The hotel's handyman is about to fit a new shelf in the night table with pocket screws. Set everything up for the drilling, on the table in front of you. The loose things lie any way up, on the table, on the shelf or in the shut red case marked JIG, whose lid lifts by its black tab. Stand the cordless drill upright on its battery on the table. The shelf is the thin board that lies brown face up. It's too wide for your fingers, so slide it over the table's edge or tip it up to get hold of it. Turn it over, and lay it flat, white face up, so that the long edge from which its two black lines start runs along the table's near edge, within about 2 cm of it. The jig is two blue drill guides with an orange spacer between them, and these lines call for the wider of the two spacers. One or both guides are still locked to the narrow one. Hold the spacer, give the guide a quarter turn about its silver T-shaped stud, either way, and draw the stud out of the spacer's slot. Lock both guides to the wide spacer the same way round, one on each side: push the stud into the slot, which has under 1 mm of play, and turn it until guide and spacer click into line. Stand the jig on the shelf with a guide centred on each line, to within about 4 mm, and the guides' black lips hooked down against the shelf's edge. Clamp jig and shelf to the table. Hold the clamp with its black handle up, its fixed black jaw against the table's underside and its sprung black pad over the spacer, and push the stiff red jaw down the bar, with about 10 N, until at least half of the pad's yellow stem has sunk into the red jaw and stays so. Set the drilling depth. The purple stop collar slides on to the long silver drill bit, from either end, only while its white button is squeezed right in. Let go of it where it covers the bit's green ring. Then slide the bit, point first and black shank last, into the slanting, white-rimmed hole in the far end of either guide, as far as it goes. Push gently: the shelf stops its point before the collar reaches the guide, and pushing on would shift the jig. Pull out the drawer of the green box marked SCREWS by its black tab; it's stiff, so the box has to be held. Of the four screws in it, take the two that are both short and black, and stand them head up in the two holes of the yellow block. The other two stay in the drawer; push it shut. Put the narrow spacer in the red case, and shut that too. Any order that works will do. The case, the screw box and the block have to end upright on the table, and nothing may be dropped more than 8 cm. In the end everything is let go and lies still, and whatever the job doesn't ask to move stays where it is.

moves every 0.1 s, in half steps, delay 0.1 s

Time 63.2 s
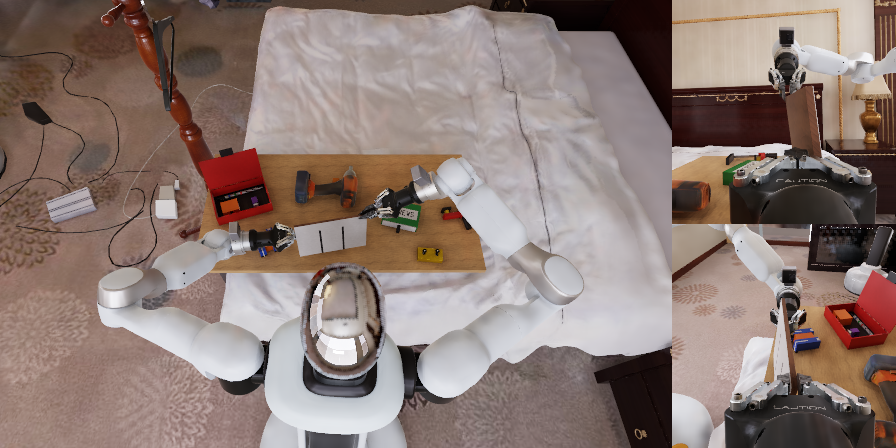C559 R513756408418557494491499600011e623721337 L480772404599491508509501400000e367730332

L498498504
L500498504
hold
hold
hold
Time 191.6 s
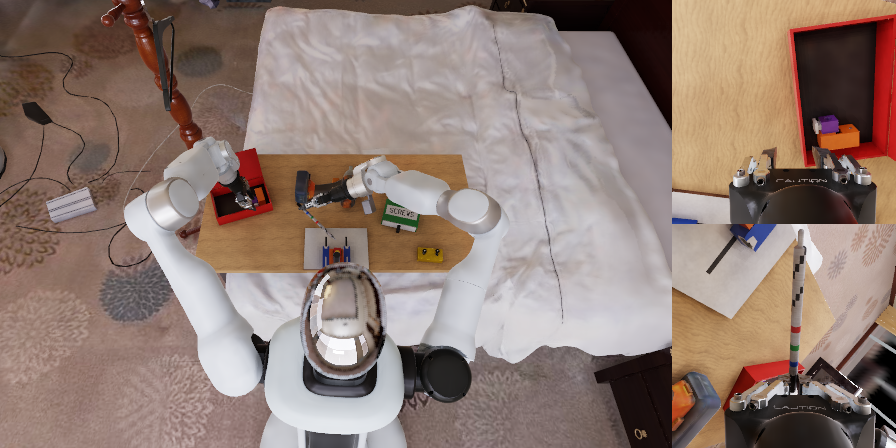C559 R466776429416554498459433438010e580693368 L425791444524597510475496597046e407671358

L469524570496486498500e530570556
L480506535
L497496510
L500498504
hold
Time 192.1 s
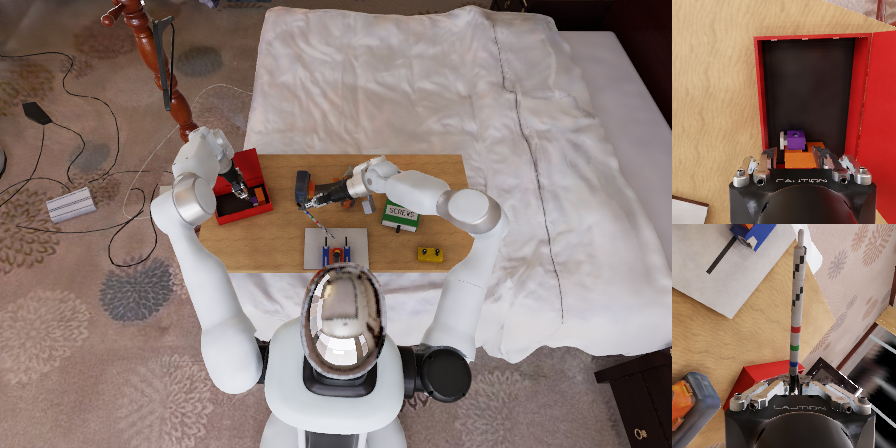C559 R466776429416554498459433438010e580693368 L420795454525597508467500594046e411683368

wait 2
L508530503
L518560505
L522570499
L518556501
L508530503
L506514502
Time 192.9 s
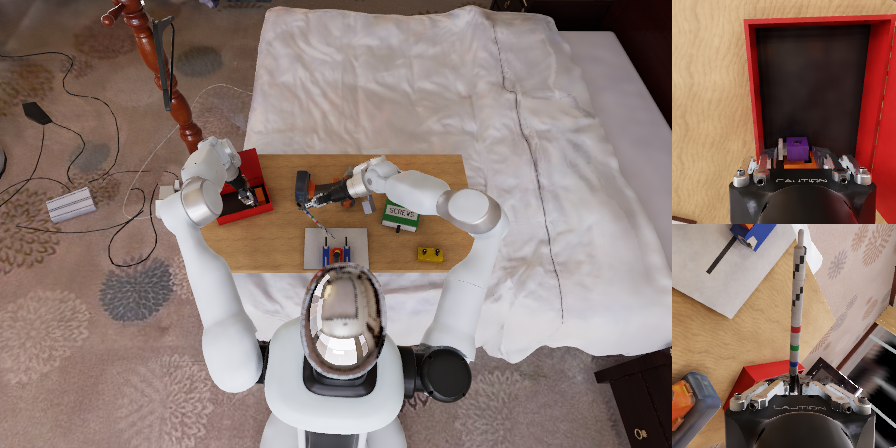C559 R466776429416554498459433438010e580693368 L423807455524597509467500594046e413689371

L502502502500500498460
L502502500500500498460
L502502498500498500465
L500502498500498500470
L502502498498500500470
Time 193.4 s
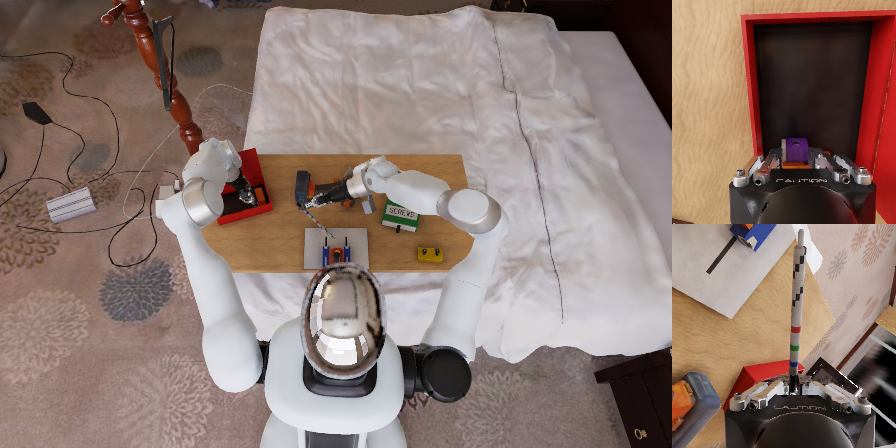C559 R466776429416554498459433438010e580693368 L423808456525596509467499594030e413690371

L502502498498500500470
hold
hold
hold
hold
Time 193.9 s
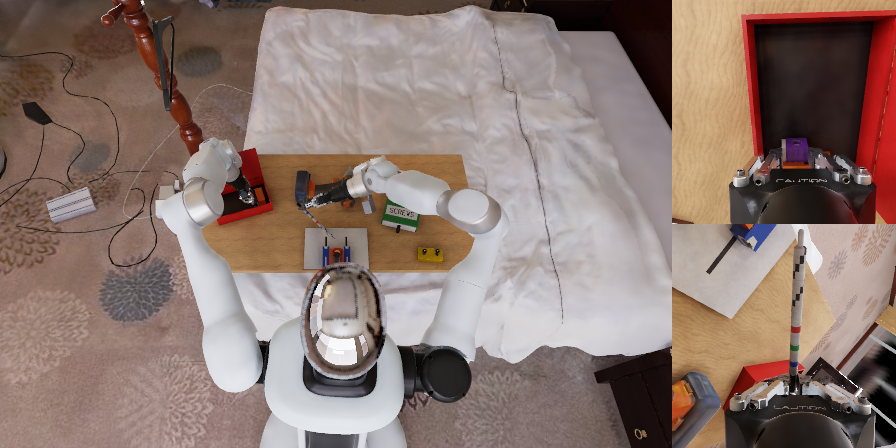C559 R466776429416554498459433438010e580693368 L423808456525597509467500594030e413689371

R498468530505506514491 L494472494
R496436558510510529491 L485442493
R501422576513512537491 L490422495502496494490
R501424576513514537491 L499424492503492486490
R499424574513514537491 L535442482502484468490
R499424572513512537491 L565454478501476452490e447482461
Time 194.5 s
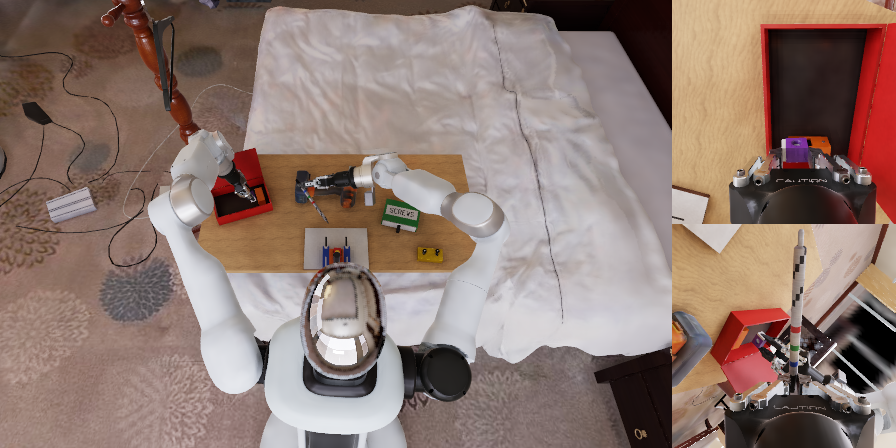C559 R465759443405529509472430434010e582699368 L424794454532594510463503593031e408683366

R499426574511512537491 L578464471500474446490e441492458
R499426574511512537491 L574466471500474448490
R497424574513512537491 L580464471500472446490
R499424576513514537491 L582462470500472444490
R503458546510510527491 L584460468500474444490
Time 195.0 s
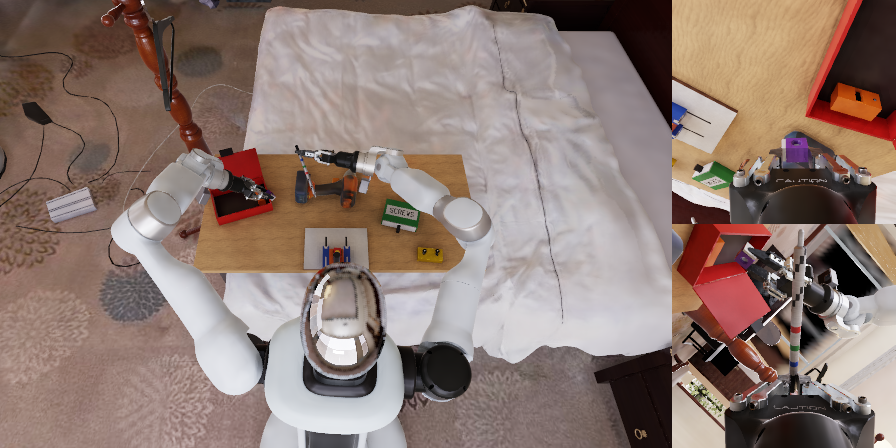C559 R464739462402495521489431429010e579711371 L443785448567570524447523581031e393683355

R507492516505506518491 L582460468500474444490
R506508502501502508491 L584460466500474444490
R502504498 L582464466500474444490e458536469
L584466464500474444490e469542480
L584468464498476446490
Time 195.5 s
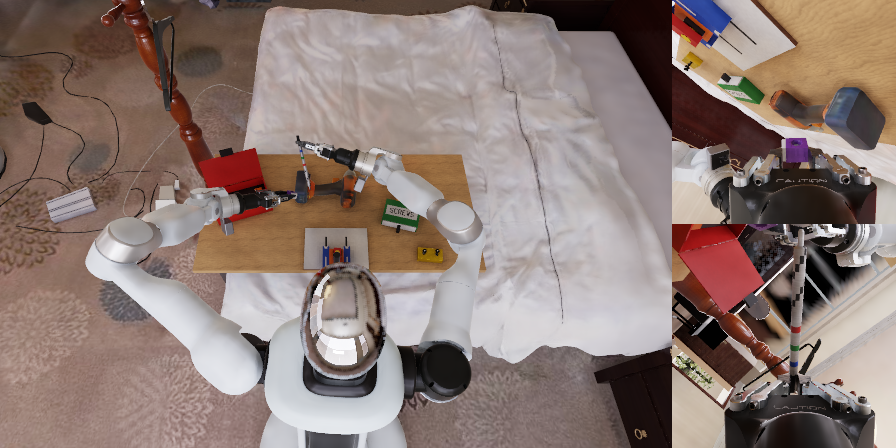C559 R465736465404484524493432427010e576717372 L461775443584534543445547569031e379690345

L582468462498476446490
L582466464500474446490
L552482474498486468490
L523498484497498490490
L498494506
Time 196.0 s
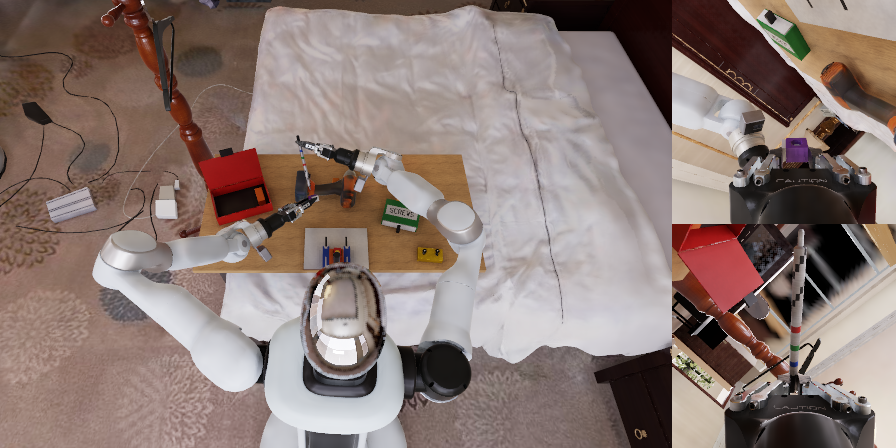C559 R465736465404483524494432427010e577717372 L480768435580499560457569559031e376703346

L498498502
hold
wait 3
R504504496
R508506493
R509510491
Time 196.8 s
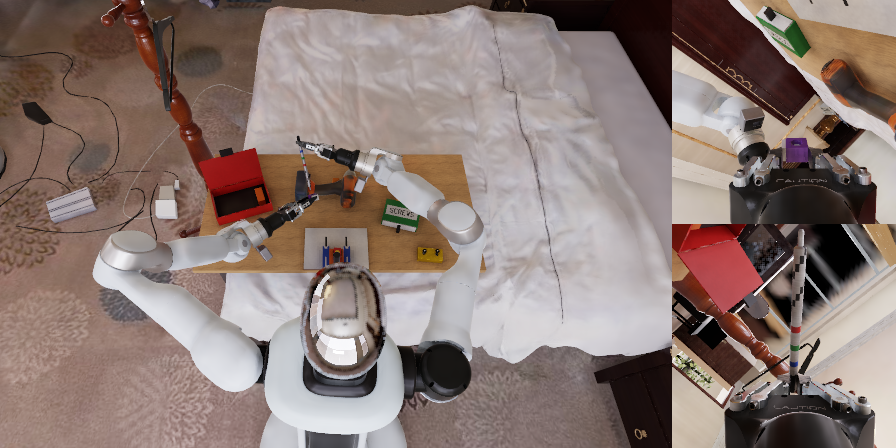C559 R465736465404483524494432427010e577717372 L480768436580498561457568559031e376704346

R507512489502498498491
R505514488
R505512492
R503514490
R503514490
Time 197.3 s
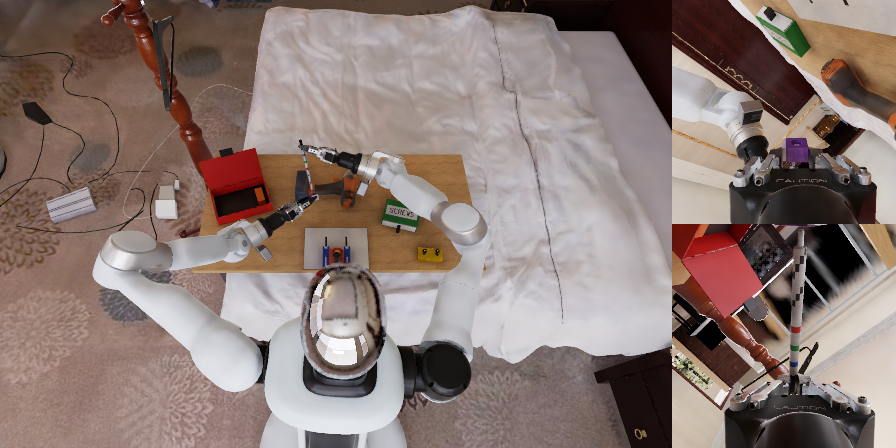C559 R467738463404483523494433426010e579717371 L480768436580498561457568559031e376704346

R502512494
R500508498
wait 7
R498502500
R498504500498500500491
R500506500
